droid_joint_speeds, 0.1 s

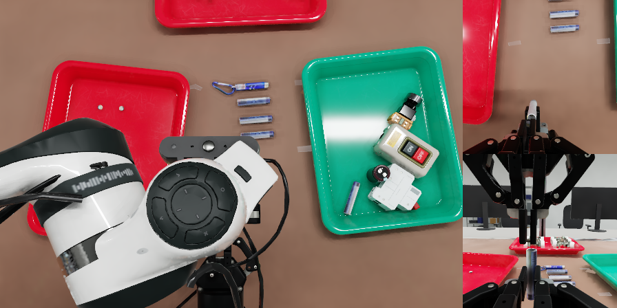R joints 65 50 23 -111 -105 78 155, 306 15 108, 100 -1 -1, -1 -100 0, 12. L joints -32 19 -27 -115 9 131 -64, 310 19 162, -1 0 -100, 0 -100 0, 8. Camera 307 -18 865, 14 2 -99, -2 -100 -2

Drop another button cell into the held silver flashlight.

[0.00, 0.00, 0.00, 0.00, 0.00, 0.00, 0.00, 1.00, 0.00, -0.01, 0.00, -0.01, 0.00, 0.01, -0.01, 0.97]
